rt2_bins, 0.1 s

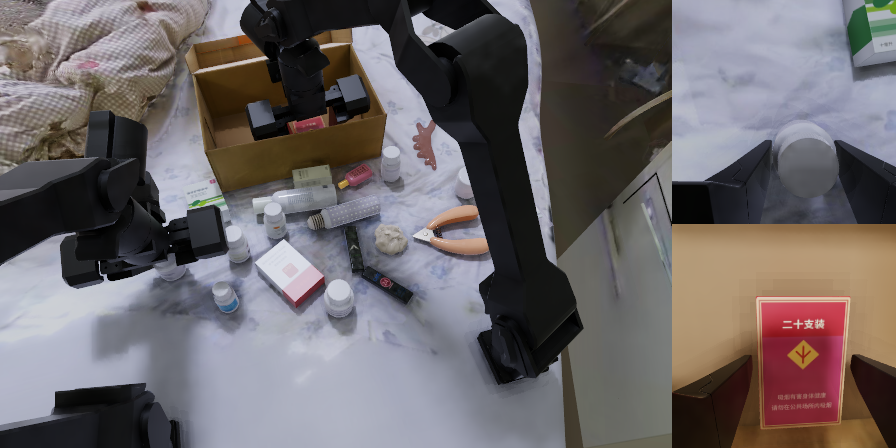R 424 -67 23, 17 -9 -98, 1 -100 10, 62. L 238 185 34, 26 0 -97, 0 -100 0, 38. Camera -84 30 552, 52 -14 -85, -26 -96 0

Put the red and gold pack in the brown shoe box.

0 129 128 128 128 128 128 77 128 128 128 128 128 128 161
